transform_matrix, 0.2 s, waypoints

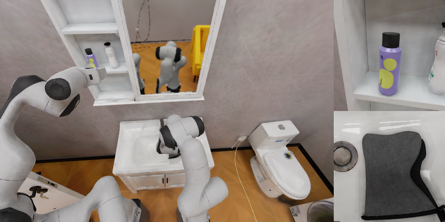R 432 -132 -42, 0 -1 -100, -2 -100 1, 78. L 497 311 722, 92 12 -38, 14 -99 0, 63. Camera -122 -40 1116, 65 -4 -76, -7 -100 0
right matrix: 1.000 -0.016 0.000 0.432 -0.016 -1.000 -0.010 -0.132 0.000 0.010 -1.000 -0.042; gripper: 0.078
left matrix: 0.372 0.136 0.918 0.497 0.054 -0.991 0.125 0.311 0.927 0.003 -0.376 0.722; gripper: 0.063

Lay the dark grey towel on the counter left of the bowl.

right matrix: 1.000 -0.011 0.003 0.428 -0.011 -1.000 -0.007 -0.123 0.003 0.007 -1.000 -0.048
left matrix: 0.373 0.145 0.916 0.498 0.056 -0.989 0.134 0.311 0.926 0.001 -0.377 0.723
